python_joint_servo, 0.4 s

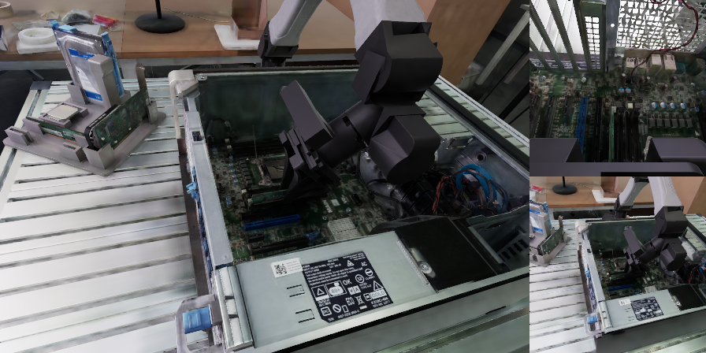R joints 31 128 99 -64 45 87, 399 135 42, 32 -63 -71, -84 -54 9, 18. Camera 723 143 398, -69 -11 -71, -27 96 11
arm.servo_j([0.537, 2.242, 1.724, -1.110, 0.778, 1.526])
arm.gripper.move(0.018)

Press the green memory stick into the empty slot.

arm.servo_j([0.443, 2.173, 1.770, -1.118, 0.507, 1.420])
arm.gripper.move(0.016)
